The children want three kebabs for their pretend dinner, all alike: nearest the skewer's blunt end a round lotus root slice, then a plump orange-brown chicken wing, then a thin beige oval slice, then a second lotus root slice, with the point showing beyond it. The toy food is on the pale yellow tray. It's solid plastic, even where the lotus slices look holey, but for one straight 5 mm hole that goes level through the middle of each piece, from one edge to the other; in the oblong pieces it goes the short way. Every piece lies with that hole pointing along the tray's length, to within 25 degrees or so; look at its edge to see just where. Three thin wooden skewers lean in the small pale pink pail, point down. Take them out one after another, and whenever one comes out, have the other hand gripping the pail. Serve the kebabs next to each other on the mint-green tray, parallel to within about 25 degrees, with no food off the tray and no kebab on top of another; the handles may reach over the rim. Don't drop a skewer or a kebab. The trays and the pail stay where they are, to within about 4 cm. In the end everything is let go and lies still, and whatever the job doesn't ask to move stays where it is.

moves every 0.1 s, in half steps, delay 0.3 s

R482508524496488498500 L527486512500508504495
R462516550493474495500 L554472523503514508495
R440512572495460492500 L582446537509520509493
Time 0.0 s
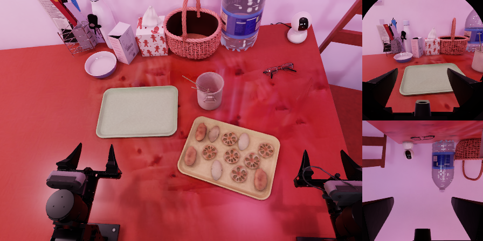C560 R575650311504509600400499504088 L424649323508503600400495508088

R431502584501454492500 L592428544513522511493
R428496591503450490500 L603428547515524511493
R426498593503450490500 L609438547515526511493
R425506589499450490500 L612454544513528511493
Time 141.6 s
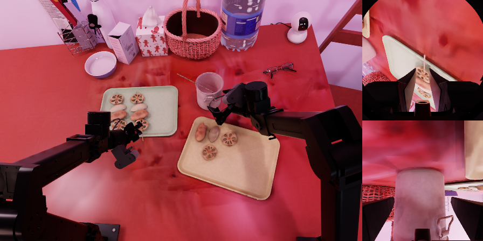C560 R513681377436547561431500428087 L444683348541577549580444520023

R497502510 L531460515485454449500
R500502504 L531460515487454449500
L531462515485454449500
L530462517485454447500
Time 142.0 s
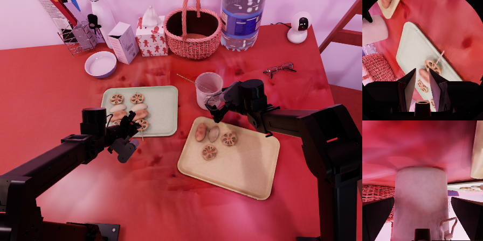C560 R511681379436547561431500428087 L447675350547569555558429540023

L526462520485452447500
L526462520483454447500
L526462520483458445500
L524464520483460443500
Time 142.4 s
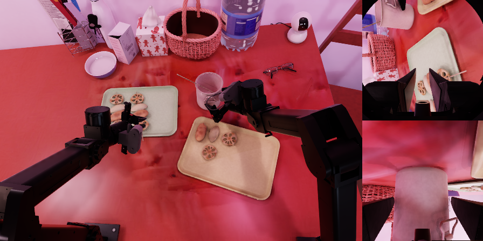C560 R511681379437547561430500428087 L453669353551559563520421558023

L524464520481462443500
L526464520481464441500
L526466520481466439500
L524464520483468439500
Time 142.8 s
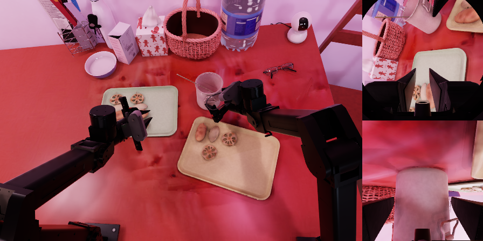C560 R511681379437547562430500429087 L458663356553548570479428566023

L524468520482472437500
L524468518482474437500
L524468518482478435500
L522468518482478435500
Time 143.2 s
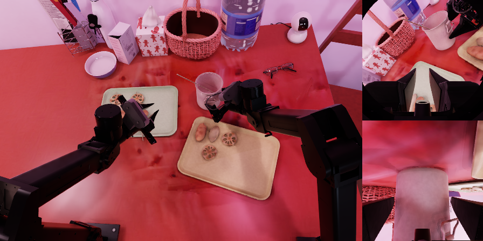C560 R511681379437547562430500429087 L464658358555538574444450567023

L522470518482480435500
L522468518484480433500
L522468518484480433500
L520468518484480433500
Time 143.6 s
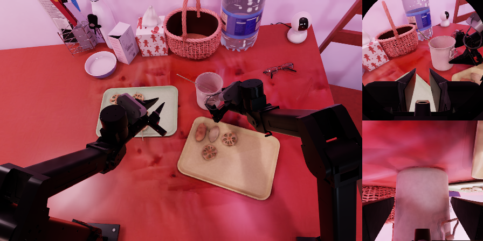C560 R511681379437547562430500429087 L469654361558525578423485562023

L525468528484480435500
L530466540484480435500
L530472550492486455500
L529482554496490474500
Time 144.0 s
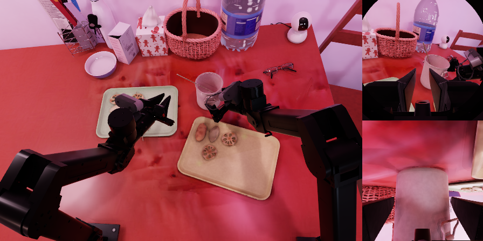C560 R511681379437547562430500429087 L474650363557511581419524553023

L513488535499492490500
L503494514500494496500
L497498506
L497498506
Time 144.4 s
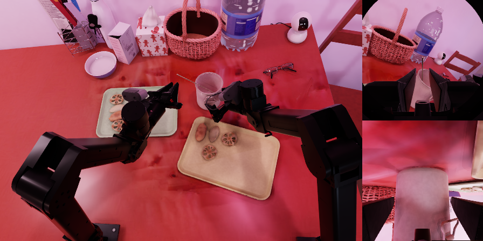C560 R511681379437547562430500429087 L481647371554503584424546546023

L496498504
L496498504
L498498504
hold
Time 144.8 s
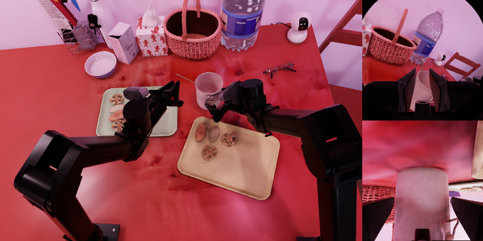C560 R511681379437547562430500429087 L481647372553502585425547546023

hold
hold
hold
R500500500500500502495 L510500517
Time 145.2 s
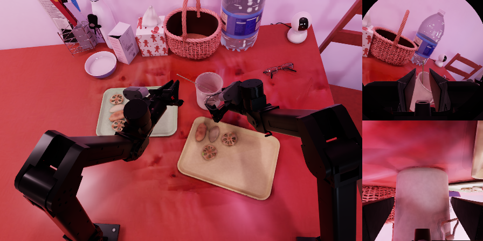C560 R511681379437547562430500429087 L481647373552502586424547545023

R500500500500500502495 L519500532
R500500500500500500493 L521502536
R500500500500498500493 L521504532500498500500
R500500500500500500495 L512504519
R500500500500500500495 L505504506
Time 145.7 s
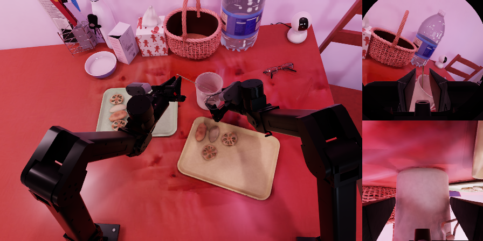C560 R511681379437547562430499429083 L483646377552502586424547545023

R500500500500500500506
hold
hold
L500500500500500500476
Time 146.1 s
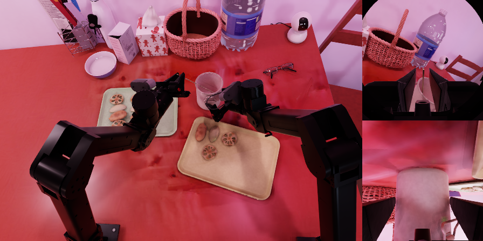C560 R511681379437547562430499429083 L486647380551502586424547544023

L500500500498500500476
L500500500498500500489
hold
hold
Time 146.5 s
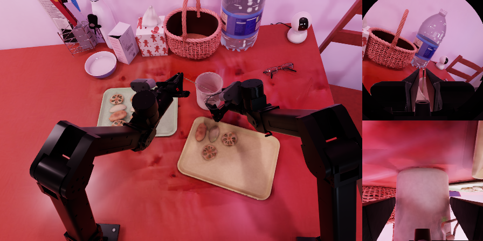C560 R511681379437547562430499429083 L486647380551502586424547544006

hold
L486482497
L473466492
L463448487
